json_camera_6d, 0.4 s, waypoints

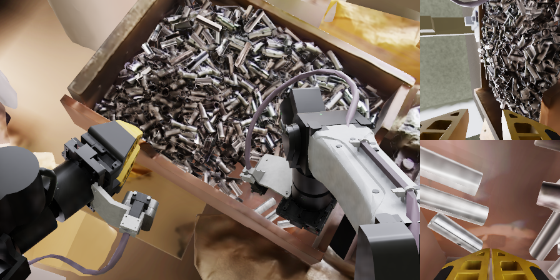R 157 118 717, 14 50 85, 52 -77 37, 0. L -102 3 595, 63 -52 58, -23 59 78, 27. Camera 702, 0 -37 -93
{"right": {"position": [0.157, 0.118, 0.717], "rotation": [-0.841, -0.395, 0.371, 0.523, -0.769, 0.368], "gripper": 0.000}, "left": {"position": [-0.102, 0.003, 0.595], "rotation": [0.744, 0.620, -0.248, -0.231, 0.588, 0.775], "gripper": 0.027}}

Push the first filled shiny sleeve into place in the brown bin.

{"right": {"position": [0.162, 0.127, 0.715], "rotation": [-0.836, -0.366, 0.409, 0.523, -0.756, 0.393], "gripper": 0.000}, "left": {"position": [-0.102, 0.003, 0.595], "rotation": [0.744, 0.621, -0.247, -0.232, 0.587, 0.776], "gripper": 0.027}}
